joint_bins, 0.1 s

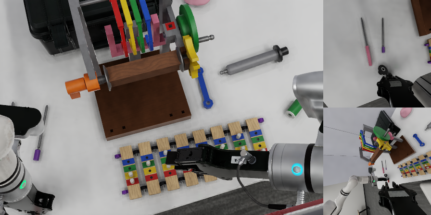R joints -21 110 -123 -117 59 48 34, 233 7 223, 38 77 -51, -22 -46 -86, 22. L joints -45 -95 147 55 111 65 168, 261 265 15, -16 6 -99, -36 -93 1, 9. Camera 110 69 822, 32 -9 -94, -27 -96 0

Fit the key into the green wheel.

129 125 124 129 128 123 130 94 128 128 128 128 128 128 128 34
